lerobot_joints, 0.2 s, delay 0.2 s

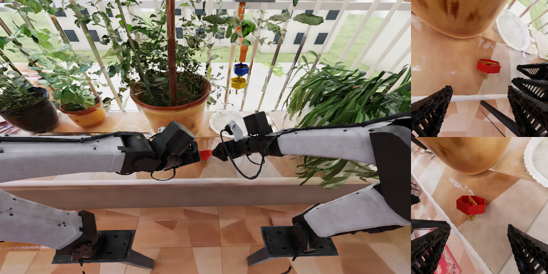R joints 24 84 39 -4 -26 6, 297 -96 89, 37 64 -67, 55 -73 -39, 93. L joints -57 81 50 -22 -23 -60, 248 44 127, 62 -26 -74, 4 -93 36, 90. Camera -89 -15 568, 70 -2 -72, -2 -100 1
{"right_j1.pos": 24.3, "right_j2.pos": 83.5, "right_j3.pos": 39.3, "right_j4.pos": -4.0, "right_j5.pos": -26.2, "right_j6.pos": 6.3, "right_grip.pos": 99, "left_j1.pos": -57.1, "left_j2.pos": 80.9, "left_j3.pos": 50.1, "left_j4.pos": -22.3, "left_j5.pos": -22.9, "left_j6.pos": -59.9, "left_grip.pos": 95}

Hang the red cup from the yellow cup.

{"right_j1.pos": 25.8, "right_j2.pos": 86.4, "right_j3.pos": 41.5, "right_j4.pos": -1.6, "right_j5.pos": -26.1, "right_j6.pos": 8.3, "right_grip.pos": 100, "left_j1.pos": -57.7, "left_j2.pos": 79.2, "left_j3.pos": 49.8, "left_j4.pos": -22.7, "left_j5.pos": -22.3, "left_j6.pos": -60.6, "left_grip.pos": 95}
